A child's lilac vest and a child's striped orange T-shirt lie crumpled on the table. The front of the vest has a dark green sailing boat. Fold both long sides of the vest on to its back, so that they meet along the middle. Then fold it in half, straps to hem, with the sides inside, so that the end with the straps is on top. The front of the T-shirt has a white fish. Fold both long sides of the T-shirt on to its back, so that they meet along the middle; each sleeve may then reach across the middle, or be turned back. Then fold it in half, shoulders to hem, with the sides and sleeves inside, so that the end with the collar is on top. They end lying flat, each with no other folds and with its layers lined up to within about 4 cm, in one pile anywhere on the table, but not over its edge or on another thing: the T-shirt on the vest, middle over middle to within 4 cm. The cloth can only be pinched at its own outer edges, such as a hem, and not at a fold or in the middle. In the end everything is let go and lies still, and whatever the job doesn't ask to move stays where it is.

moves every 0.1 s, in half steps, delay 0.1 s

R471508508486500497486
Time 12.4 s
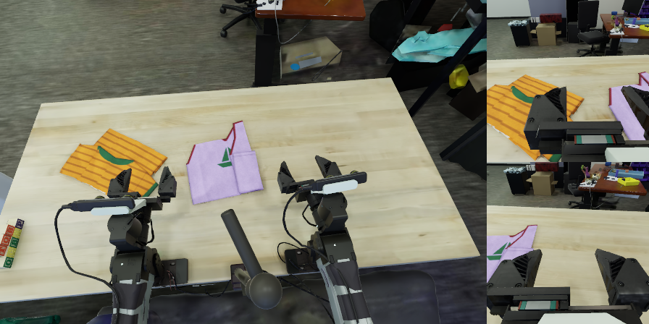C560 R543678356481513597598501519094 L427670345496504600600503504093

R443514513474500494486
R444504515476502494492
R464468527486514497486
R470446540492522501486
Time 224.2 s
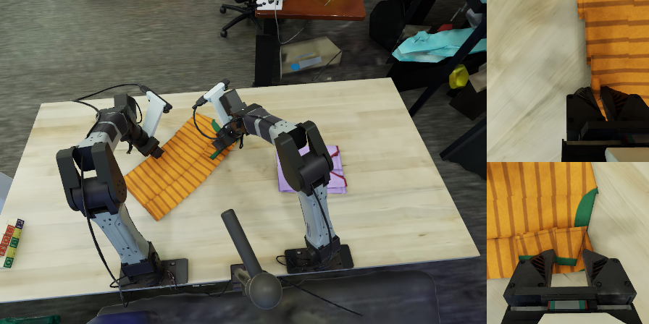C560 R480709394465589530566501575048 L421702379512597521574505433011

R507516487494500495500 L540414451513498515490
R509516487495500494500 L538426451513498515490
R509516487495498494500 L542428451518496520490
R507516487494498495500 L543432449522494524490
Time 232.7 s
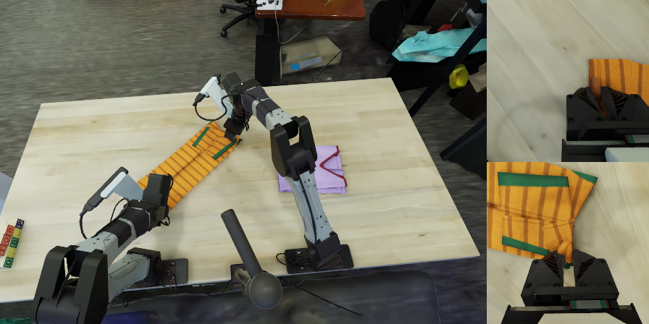C560 R488709397478597509547502588013 L408708334441569542557499582012

R502516500 L507514491492504497490
R504516500 L507514491492504497490
R504516500 L507514491492504497490
R504516500 L507514491492504497490
R502516500 L507514491492504497490
R510476505507500491490 L505472490492506497490
R515436509517500487490 L503428490492508497490
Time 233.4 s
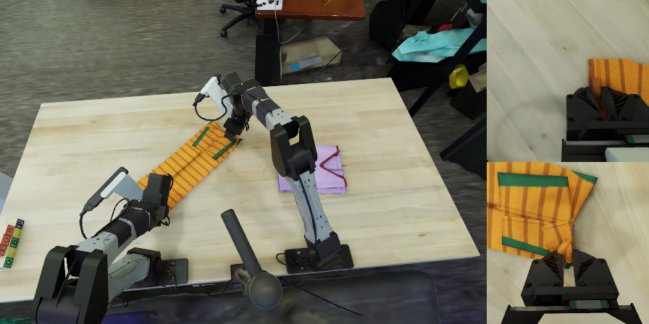C560 R488709397478597509547502588013 L408708334441569542557499582012

R527396514526502482490 L505388494492508497490
R535358517534502479490 L502358502496508500490
R553334515538504483490 L510366499492508503490
R543364512531504489490 L505418484488506505490
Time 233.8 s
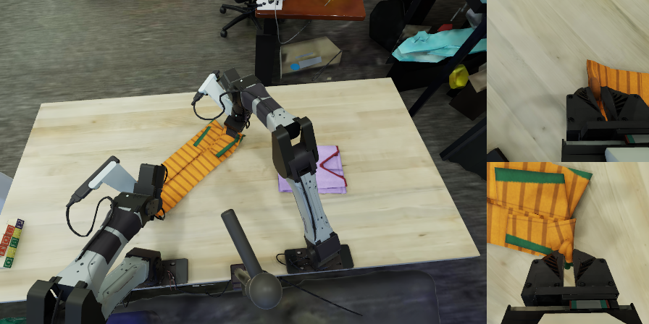C560 R492701398486598516547492588013 L410692336446570546560495580012

R564376506527506488490 L515426485487508507490
R575412496515508489490 L525440488489510507490
R591432490505512490490 L536428503495512506490
R601434489501516494490 L534430507500512504490
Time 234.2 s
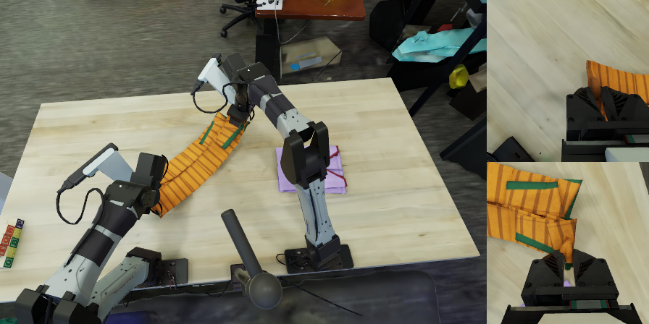C560 R497684398488595527549482585013 L415682336449573545566499575012

R581444491502512496490 L516448501501506506490
R578446485502510498490 L520452502501506506490
R576446480502508498490 L528454506503506506490
R586446477500508500490 L539446515505508506490
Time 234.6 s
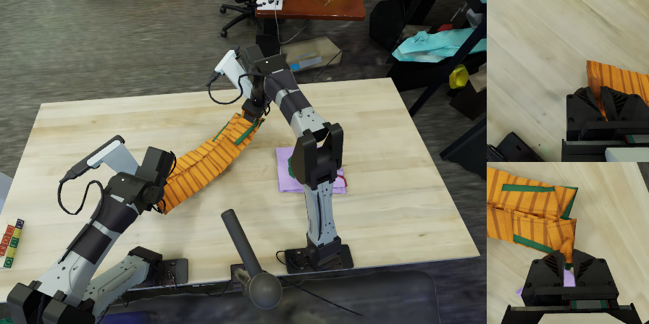C560 R510679397491596526555483581013 L421677337453574547571501570012

R574452484502508500490 L523450514507504507490
R574456482502508500490 L523452514507502509490
R572460476500506500490 L527452514507504509490
R581458473500506502490 L542448520507506509490
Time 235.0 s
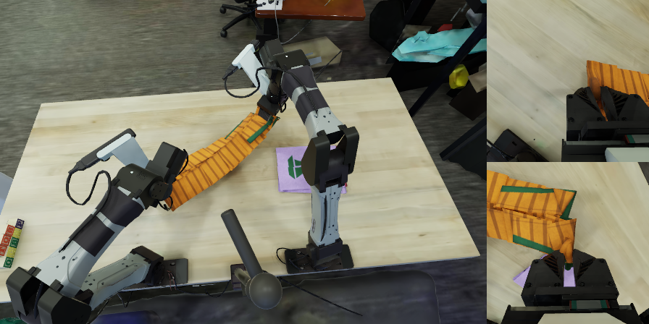C560 R522674395493596525561484578013 L429674339456575550575501566012

R568462478 L527452518509504507490
R570462478504506500490 L525456518509502507490
R571466474504506500490 L527460518509504509490
R581468471504508500490 L540458524509508509490
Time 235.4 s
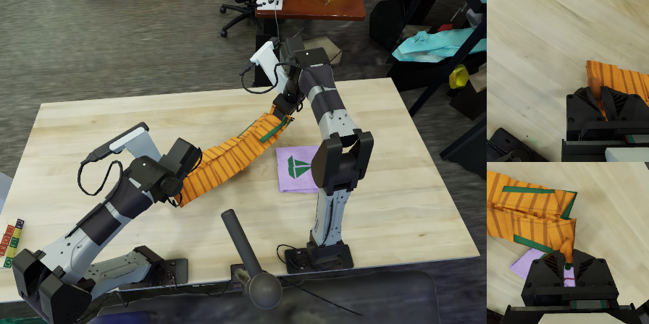C560 R533672392493597524565486575013 L437671341459575552579501561012

R568468478504508500490 L528460521509506507490
R568470480506508499490 L528462523509506507490
R566474476506506499490 L534462525511508507490
R579478471504508498490 L550464528511512507490
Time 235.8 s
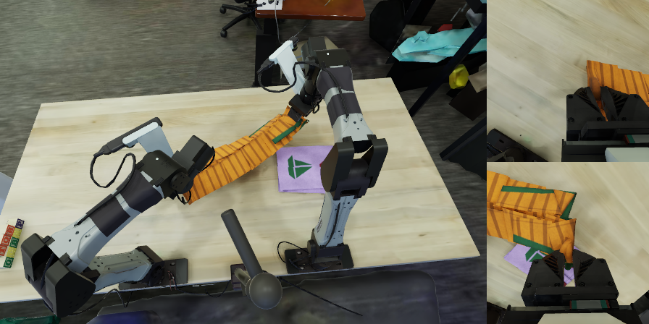C560 R545670389494597524570487570013 L445670344462575554583501556012

R568474482506506499490 L534466525509508507490
R568474484508506499490 L538464529512506505490
R568478478506506499490 L543464532512508503490
R579480473506508499490 L557466535512510503490
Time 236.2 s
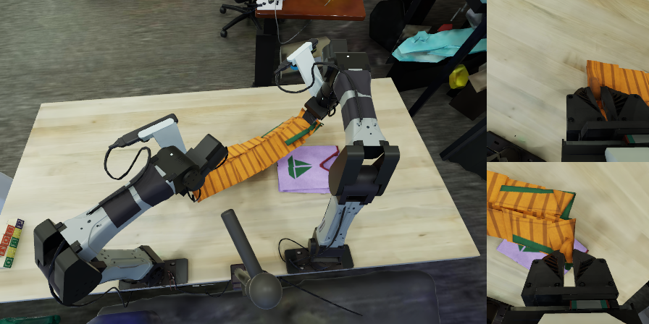C560 R556669385496597523574487566013 L453669346465575556586502551012

R566476482508506499490 L542468530512508503490
R564478481508506497490 L543468532512508503490
R566478480508504499490 L547466532512510503490
R576480476506506499490 L561466537512512503490
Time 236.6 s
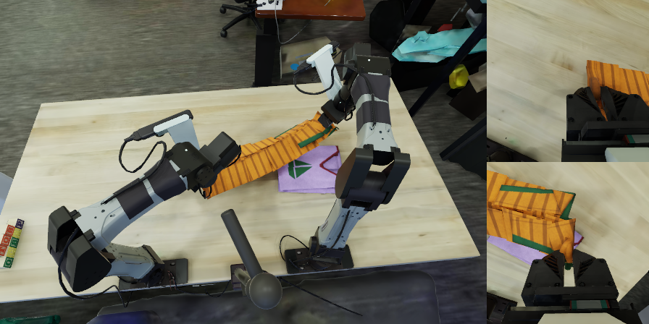C560 R567669381497597524578488561013 L461669349469575558589502546012

R566478482506506497490 L547468532512510503490
R564480479506506497490 L548470530512512503490
R564480475506506497490 L553470533512512503490
R575480470506506497490 L567470536512516503490
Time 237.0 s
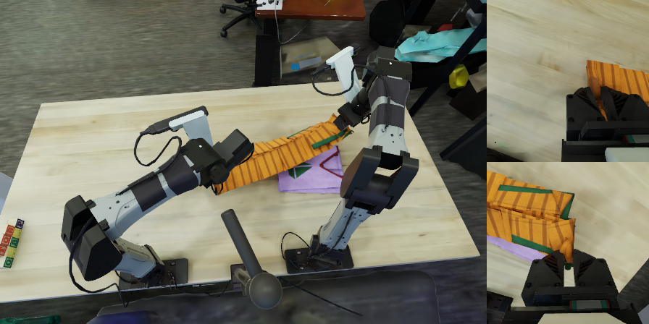C560 R579669378498597524582488556012 L470669352472575560592501540012

R565480473506506497490 L553470533510512503490
R562482475506506495490 L555472533510512503490
R562482475506506495490 L563470536510514501490
R575482472506508495490 L581474539510516499490
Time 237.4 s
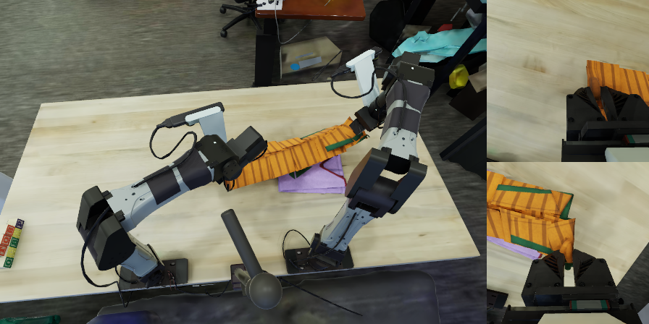C560 R590669374500597525586487550012 L479669356477574563594501534012

R564480477507506493490 L566476532508514499490
R566482480507506493490 L567476532508514499490
R568482480507506493490 L571476532508516497490
R582482477507508491490 L587476538508518497490
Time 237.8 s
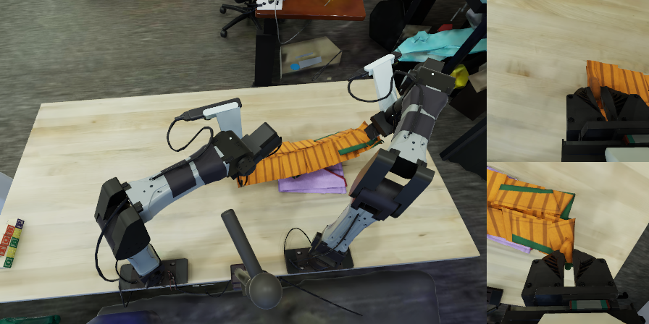C560 R600669370503597525588486545012 L489669359481574565596500528012

R572484484507508491490 L570480530508514497490
R573484490507506491490 L572478530508514497490
R579486493507506491490 L574478530506516497490
R591488488507508491490 L589474538508518495490
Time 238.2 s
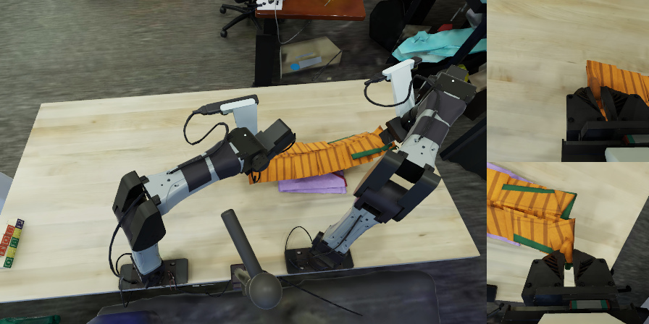C560 R611669364506597525591485538012 L501669363487574566598498521012

R577488489507508491490 L570478530508516497490
R575490488507508491490 L570484528506516497490
R577492491507508491490 L576486531506518497490
R593494488507510489490 L591484538508520495490
